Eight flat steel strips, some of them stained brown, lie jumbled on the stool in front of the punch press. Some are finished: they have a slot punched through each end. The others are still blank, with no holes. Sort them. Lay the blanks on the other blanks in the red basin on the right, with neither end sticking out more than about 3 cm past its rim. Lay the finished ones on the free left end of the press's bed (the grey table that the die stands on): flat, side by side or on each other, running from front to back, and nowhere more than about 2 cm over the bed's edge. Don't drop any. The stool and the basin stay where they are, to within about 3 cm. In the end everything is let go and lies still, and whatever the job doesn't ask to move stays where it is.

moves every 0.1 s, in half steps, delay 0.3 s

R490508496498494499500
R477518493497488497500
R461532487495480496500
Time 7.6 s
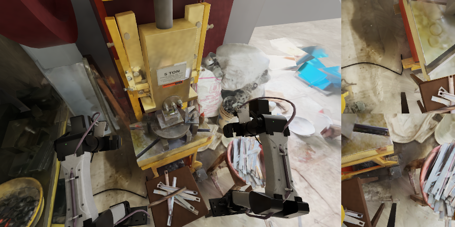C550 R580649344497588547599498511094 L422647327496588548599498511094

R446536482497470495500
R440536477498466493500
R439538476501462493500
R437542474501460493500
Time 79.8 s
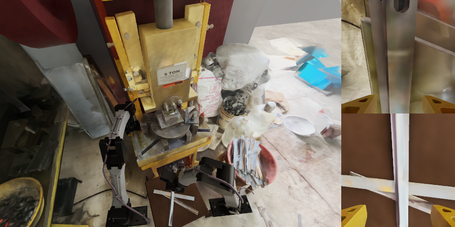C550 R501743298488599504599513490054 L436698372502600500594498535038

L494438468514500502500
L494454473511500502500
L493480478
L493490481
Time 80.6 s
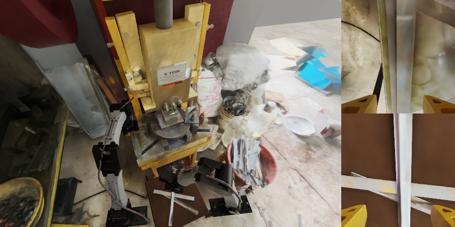C550 R500744298488599505599512490054 L436687365502600505594497534038

L493484481
L495488485503498503500
L494494489
L494498492
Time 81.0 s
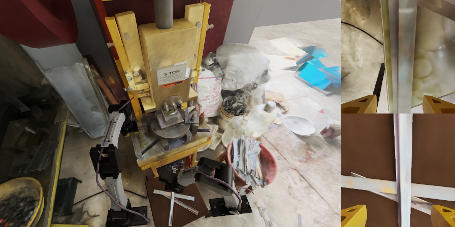C550 R500744298488599505599512490054 L436685363502600507594496534038

L492500493
L492500493
L492498493
L494496495
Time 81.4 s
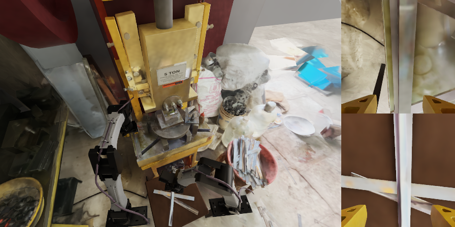C550 R500744298488599505599512490054 L436684362502600508594496534038

L494498498
L496500499
hold
hold
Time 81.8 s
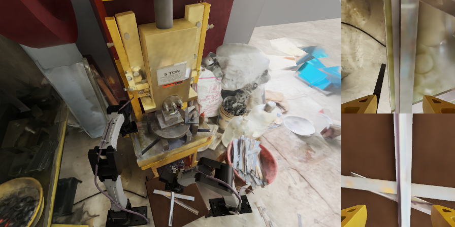C550 R500744298488599505599512490054 L436684361501600508594496534038

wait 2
R498528499498500493500
R495556496495498488500
R498574496493496481500
R502574494493496481500
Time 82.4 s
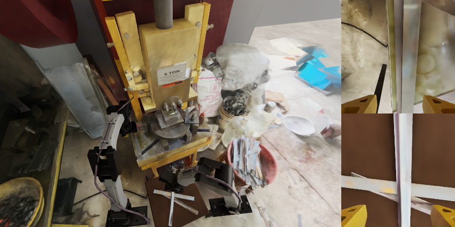C550 R499745298488599505599512490054 L435683361500600508594497534038

R501554496495498488500
R504540495496498489500
R504520498497498495500
R504508498
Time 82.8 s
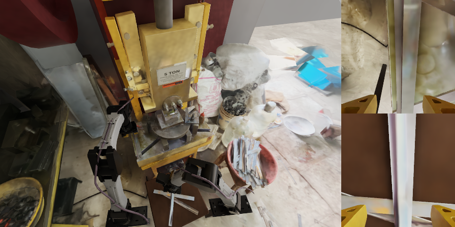C550 R498756298497600502599503490054 L435683361500600508594497534038

R507502498
R507502498
R507506498
R507510498498498496500
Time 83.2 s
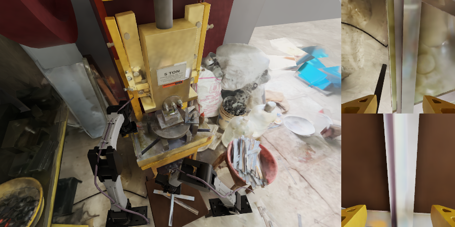C550 R498760298500600501600500491054 L435683361500600508594497534038

R507514498
R504514498
R504514498498500496500
R501514498
R501510498
R504506498
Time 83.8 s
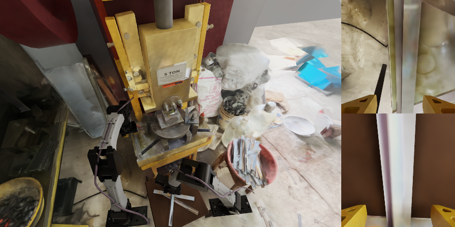C550 R499762297501600500600499491054 L435683361500600508594497534038

R504502498498500499460
R504502498498500499460
R504502498498498499468
R507504498498500496480
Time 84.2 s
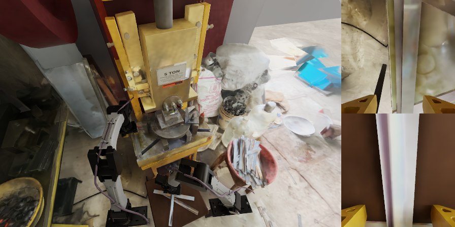C550 R499763298502600500600498491044 L435683361500600508594497534038

R507502498500500497480
R504502498498500499480
R504490498
R504478498
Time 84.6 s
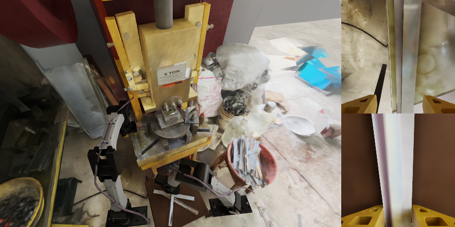C550 R498763298502600500600498491021 L435683361500600508594497534038

R503454500
R496430502
R485402505502500507490
R475384507504500511490
R474390509504500514490
R471402509504500514490
